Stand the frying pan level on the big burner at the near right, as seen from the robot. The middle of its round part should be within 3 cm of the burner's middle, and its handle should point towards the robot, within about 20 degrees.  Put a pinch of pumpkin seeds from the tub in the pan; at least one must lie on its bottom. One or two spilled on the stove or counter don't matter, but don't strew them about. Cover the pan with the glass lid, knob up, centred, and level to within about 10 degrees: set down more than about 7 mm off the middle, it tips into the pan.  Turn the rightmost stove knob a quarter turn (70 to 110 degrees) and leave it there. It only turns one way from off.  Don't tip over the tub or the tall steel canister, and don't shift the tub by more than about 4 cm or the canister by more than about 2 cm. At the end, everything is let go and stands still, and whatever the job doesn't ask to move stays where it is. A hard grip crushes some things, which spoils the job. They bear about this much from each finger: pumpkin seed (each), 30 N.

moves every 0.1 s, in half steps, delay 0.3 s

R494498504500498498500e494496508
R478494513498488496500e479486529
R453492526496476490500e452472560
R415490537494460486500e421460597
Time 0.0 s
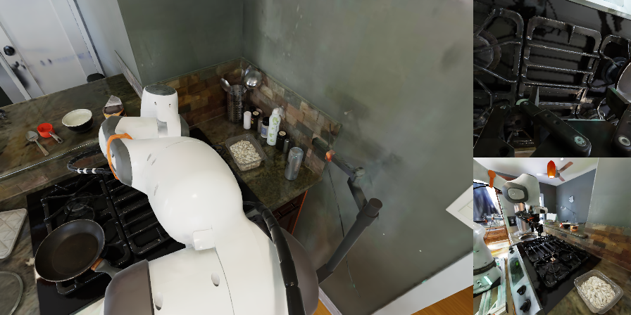C547 R437668372476597494431479431088e496575269

R371496542487444482500e388456634
R329510539481432483500e359462665
R295532529476424485500e338476685
R272554509470418489500e326498694
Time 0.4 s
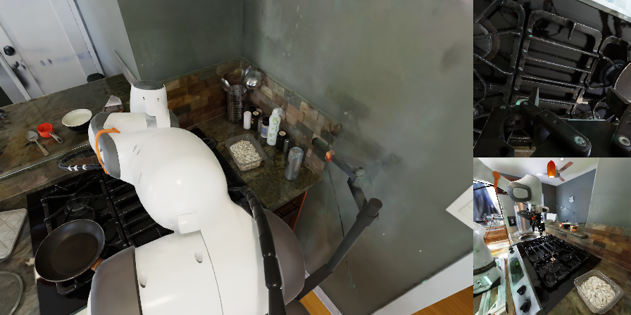C547 R429666375482598491441482421088e489572276

R265570487464418495500e324522688
R275576469462422501500e335544673
R301572458462432505500e355556649
R339556457466446507500e384558616
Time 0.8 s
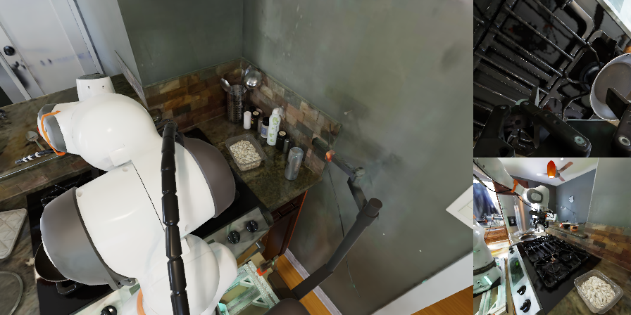C547 R398672374496597477474477406088e470570297

R387534470474462507500e419548581
R436510488482478507500e453530548
R470494499488488504500
R488484502494494504500
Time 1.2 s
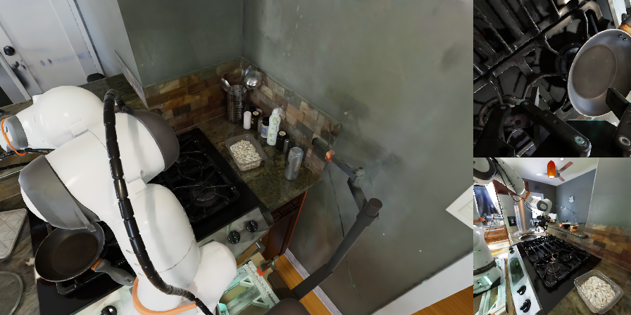C547 R372684366504592462503462408088e453575314

R496482502496496504500
R498484500
R500486498
R500488500
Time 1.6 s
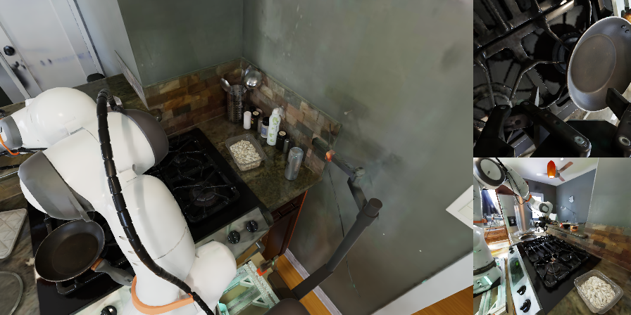C547 R368685366505591459507459409088e448578319

R502492500
R502496500
hold
hold
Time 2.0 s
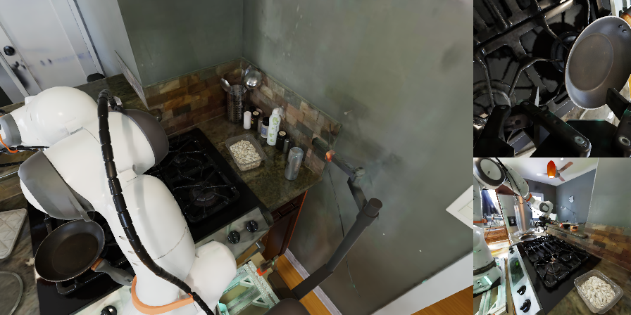C547 R368683366504591458509458410088e448578319

hold
R514514492500514500460
R525528483500526500460
R541546475500540498460
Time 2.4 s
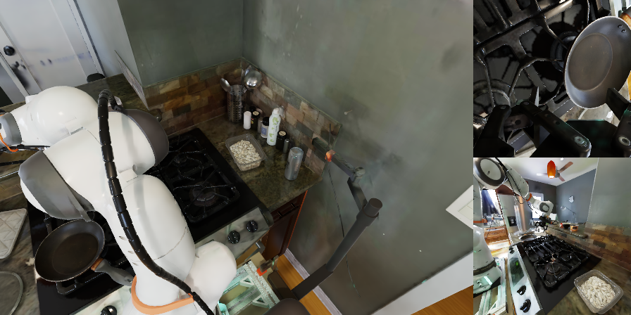C547 R368683366504591458509458410088e448578319

R551558470504550498468
R555564464506554498477
R559564460506556498486
R551562458506550498495
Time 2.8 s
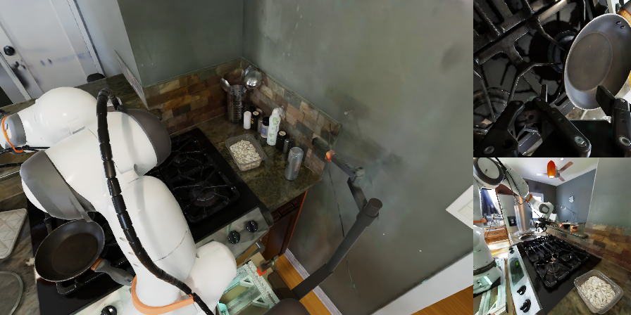C547 R371688364498589455496455411058e450577317

R545562461508542498500
R529554465508530498500
R517548469508520500500
R507532480508512500500
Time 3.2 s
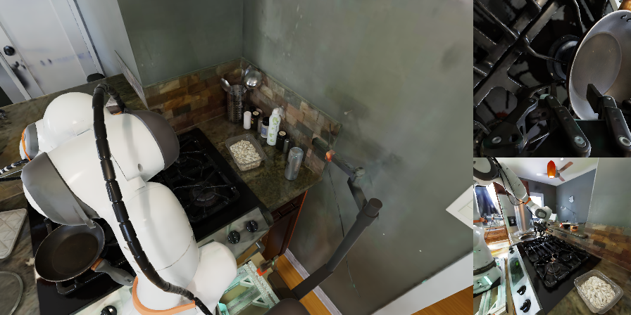C547 R377697359488589456476455414044e454575314

R502518486508508500500
R498508492506506498460
R498502494506504498460
R498502494506504498460
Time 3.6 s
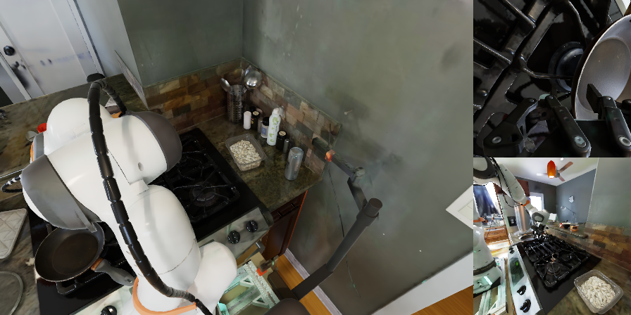C547 R380703356486589457470455416044e455574312

R498502494506504500468
R498502494506504500477
R500502494504502500486
hold
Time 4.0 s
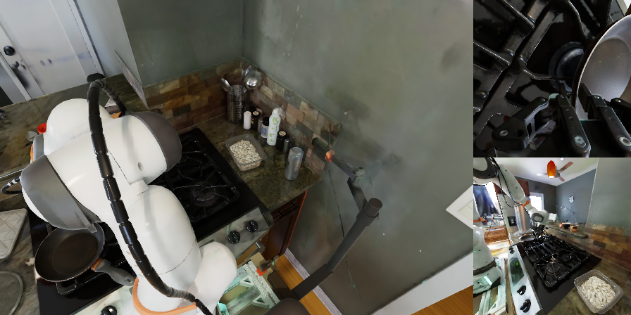C547 R379703356485590458469456416014e455574312

R502504500
R502504502
R500506502
R500504502
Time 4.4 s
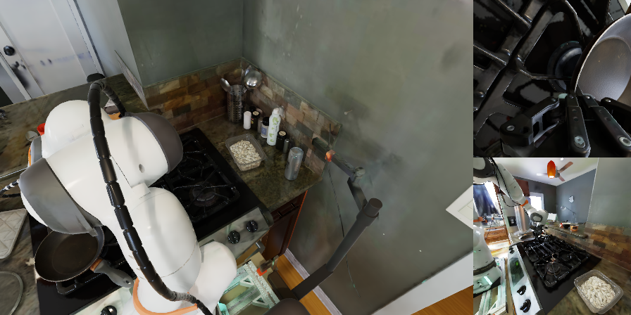C547 R379703355485590460469457415004e456573311

R500504502
R500504502
R500504502
R500484502496500500497
R500462502492500502497
R500446500488500502497
R500428500486500504497
R500434502486500504497
R498442502488500504497
R498450500490500504497
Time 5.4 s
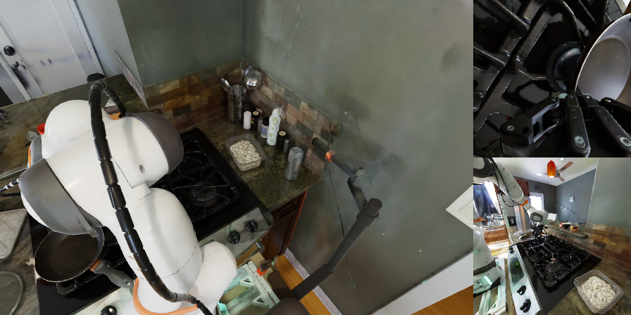C547 R380702355485590459469456416004e457573310

R498458496490500504497
R498460496490500502497
R498460496490500502497
R500464496492498502497
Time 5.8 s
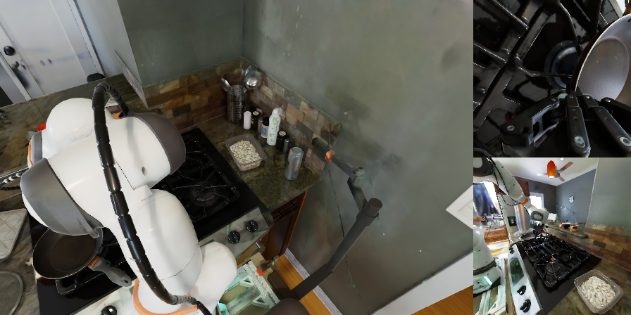C547 R380699356484589458468455416003e457573310

R502474494494498502497
R504486490
R504498490
R504504494
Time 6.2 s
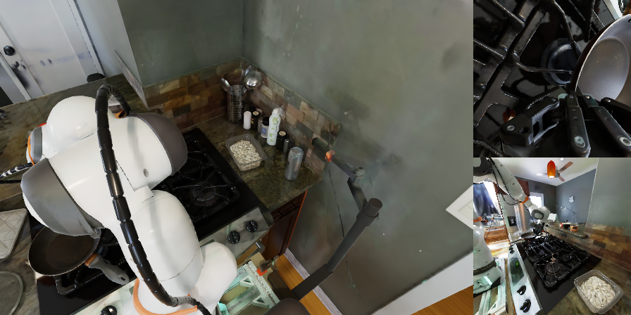C547 R379694356483588456469453418003e458572309

R502508496
R502508498
R502508498
R502508498
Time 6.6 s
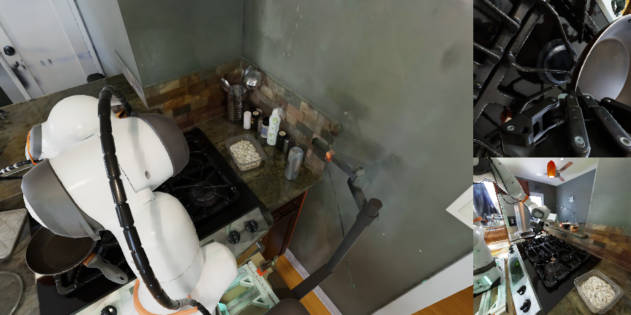C547 R379693356483587455469452418003e459572309

R500506500
R498504500
R498504502
R498504502
R498504502
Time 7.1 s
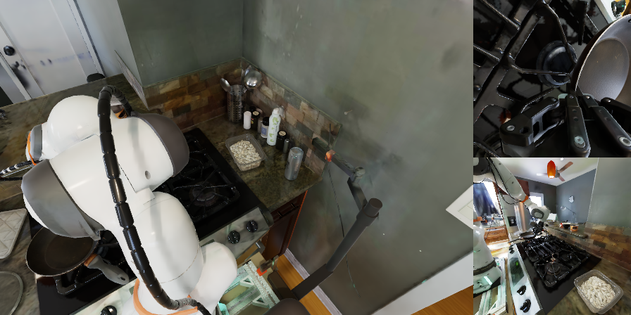C547 R380693355483587454469451418003e459572309

R498502504
R498502504
R498502504
R498502504
R498500502
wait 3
R524500515500502500497
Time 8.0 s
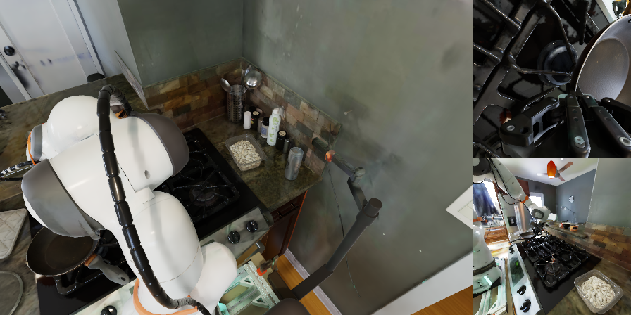C547 R380694356483587455469452418003e459572309

R549500532500506500497
R563498540500506498497
R579498545500506498497
R587494543500506498497
R593492539
R597488537500504496497
R599484535498504494497
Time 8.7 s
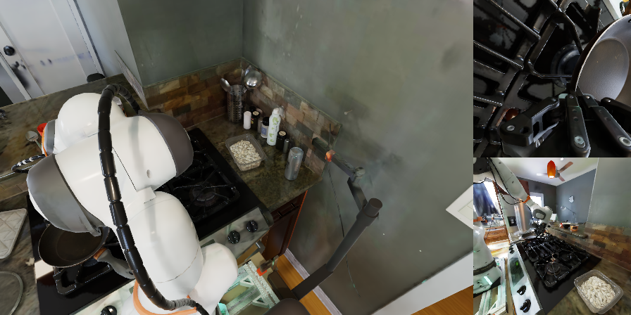C547 R388695364479587456466451420003e460572310

R599484533498504494497
R599482533498504494497
R599484535
R597484533498502496497
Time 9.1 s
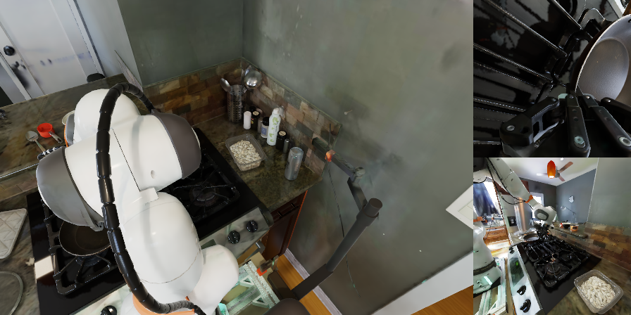C547 R400695372477588457462452421003e463572311

R595484535498502496497
R595482537498504496497
R591482539498504494497
R591482541498504494497
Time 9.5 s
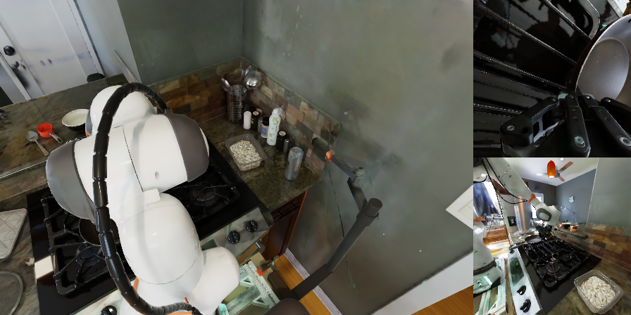C547 R413696379476588458459452422003e465572312

R591482543498502494497
R591486543496502494497
R591488545496502494497
R594492547494502494497
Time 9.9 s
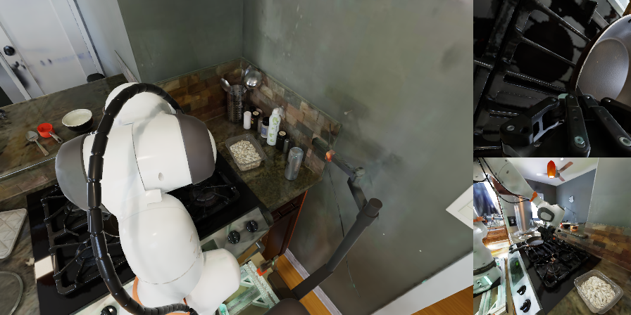C547 R425695386474588461456453424003e468572313

R592494547494502494497
R592494549494502494497
R592494551494502494497
R592494549494502494497
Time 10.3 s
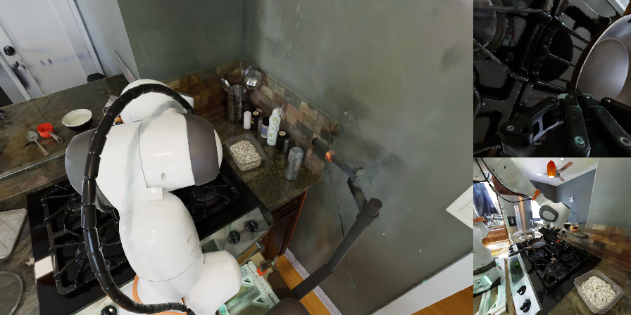C547 R438694393472589462453454425003e470573316

R592494549494502494497
R594494549492502494497
R592494547492502494497
R594496549492502492497
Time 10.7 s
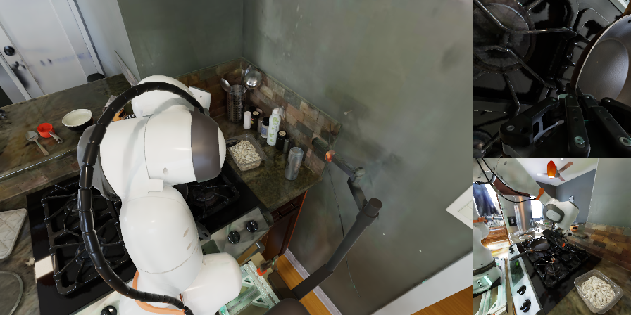C547 R450694401471589464450454427003e471574321

R594496549492502492497
R592496547492502492497
R594496549492502494497
R594496549492504494497
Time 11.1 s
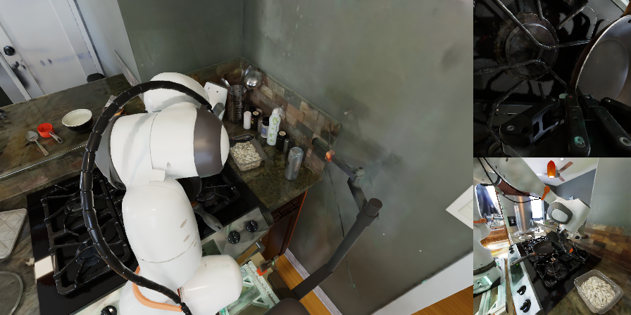C547 R462693408470589465447454429003e472577326

R592496547492502494497
R567496532492500496497
R549510524492500496497
R535522517492500496497
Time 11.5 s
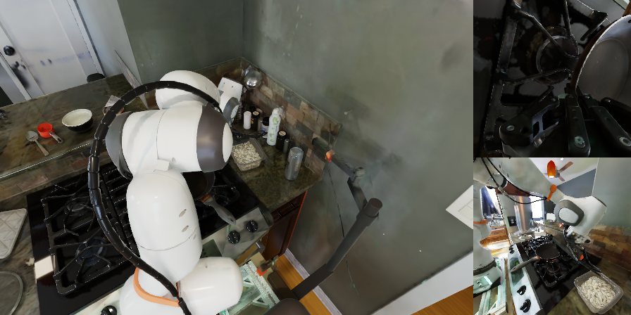C547 R475693416469589467443455431003e473580333

R528528513492500498497
R526528511494500498497
R524522509
R518518507
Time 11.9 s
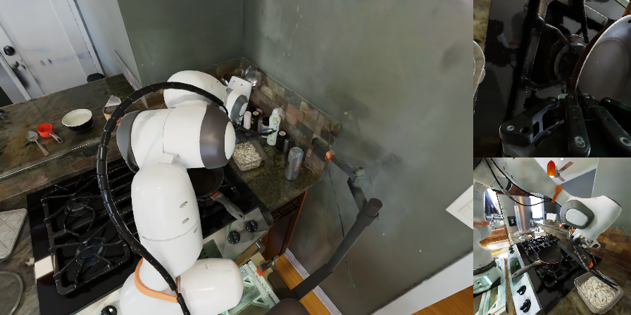C547 R481696420470589466442455432003e474583338

R512516506
R508516506
R508516506
R508518504
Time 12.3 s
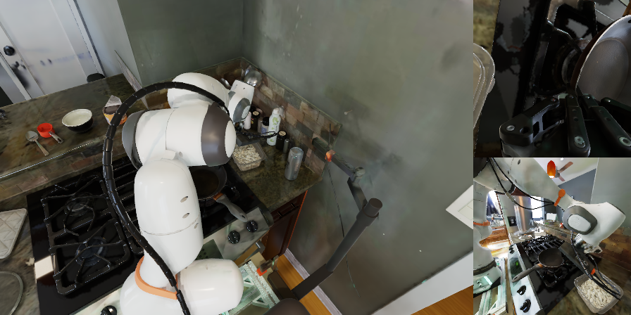C547 R483700420470589465442454433003e475585341

R508516504
R506510504
R506506504
R506504504
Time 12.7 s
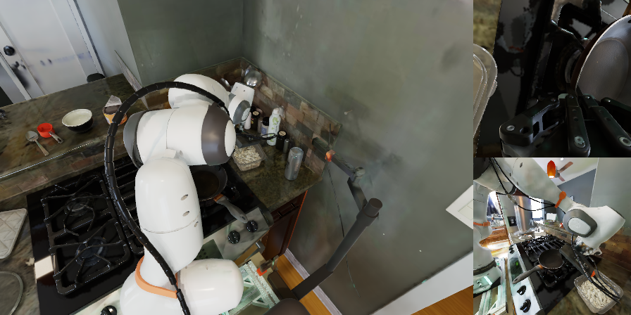C547 R483702420470589465442454433003e475586342

R506504504
R506504504
R506504504
R506504504
R506502502
R506502502
R504502500
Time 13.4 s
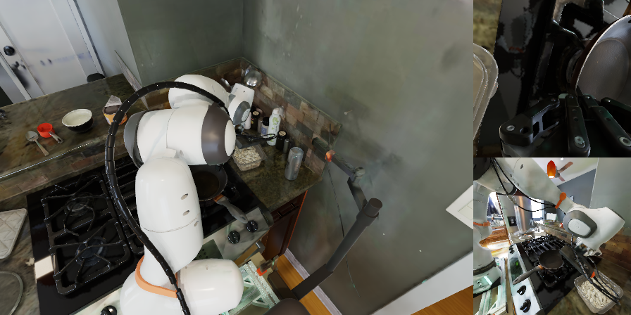C547 R483703421470589465442454433003e475587342

R504502498
hold
hold
hold
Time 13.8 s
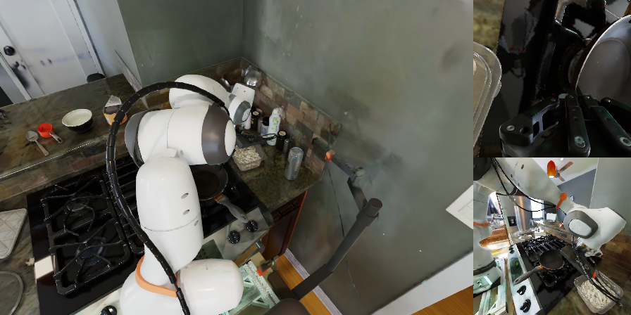C547 R483703421470589465442454433003e475587343

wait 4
R502482496498502498497
R504464494498506500497
R510460486498520500497
R513456478500534500497
R513460466500546502497
R509464456502554504497
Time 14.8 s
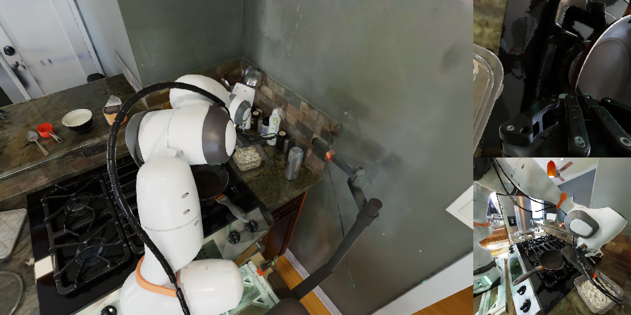C547 R485703421471589465440454434003e475587342

R500472452504556506497
R495480454506554506497
R485482462506542506497
R479488473506530506497
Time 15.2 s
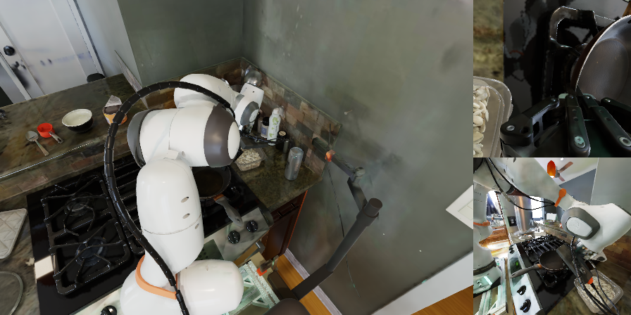C547 R490701418466589469427454449003e477584339

R477492481506520506497
R478496489506516506497
R480500493506514506497
R480500495506512506497
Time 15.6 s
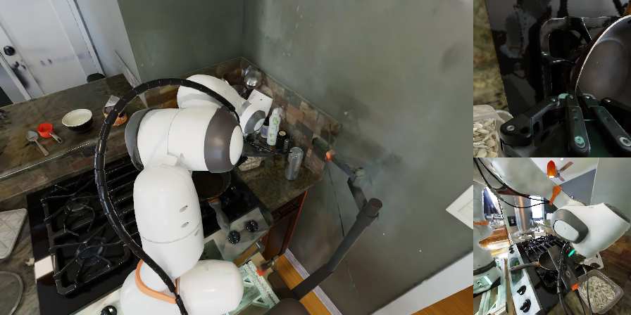C547 R491702414462589475421454460003e478581335

R484504495506510504497
R484504497506510504497
R486500496506508504497
R486498498506508504497
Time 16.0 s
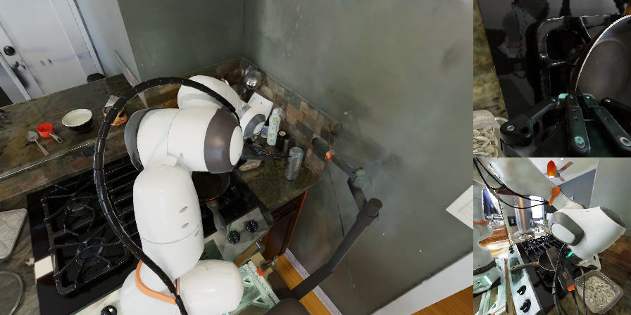C547 R491703413461589476420454461003e478581334

R486498498506508504497
R486498498506508504497
R486498498506508504497
R488498498506506502497
R490498498504504502497
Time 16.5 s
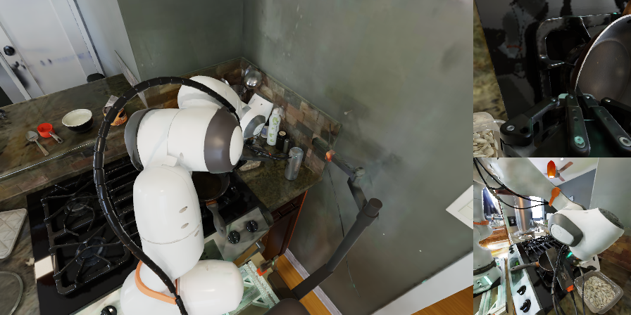C547 R490703413460588476420454462003e478581334

R492498496
R494498498
hold
hold
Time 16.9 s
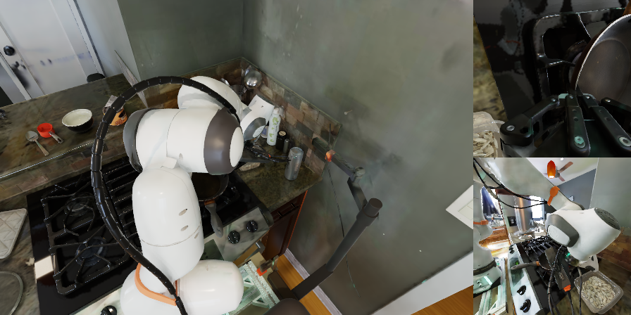C547 R489703413458588480419453464003e478580333

hold
hold
hold
hold
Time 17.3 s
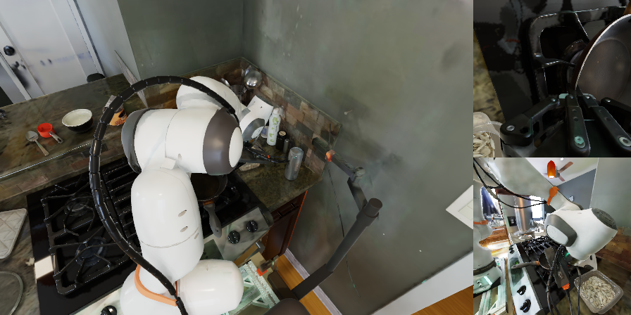C547 R488703413458588480419453463003e478580332

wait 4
R502498500500500500529
R502498500500500500529
R502498500500500500526
R500500500500500500518
R500502500498498500509
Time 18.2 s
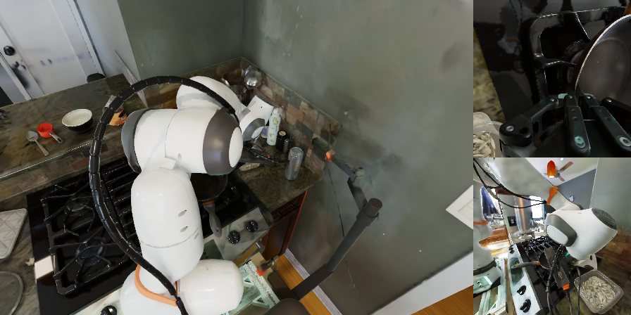C547 R489703413458589480419453464014e478580332

hold
hold
hold
hold
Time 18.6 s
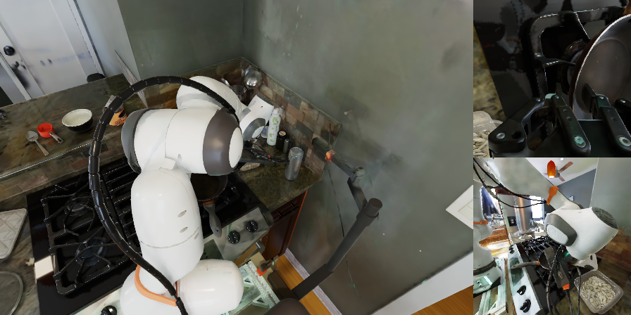C547 R489703413458589480419453464032e478580332

hold
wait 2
R512480506
R524454511
R537436531504508492500
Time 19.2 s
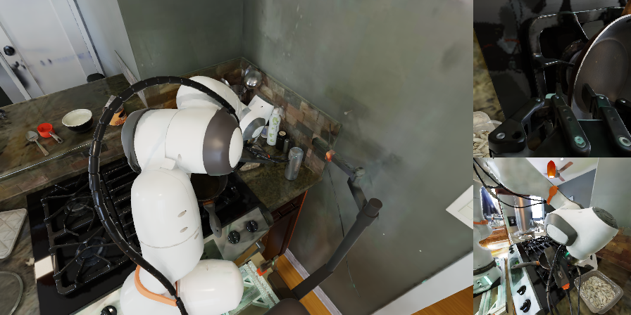C547 R489703413458588480420453464032e478580332

R546426549508518486500
R538440561511528480500
R526456565515534474500
R520476571517538469500
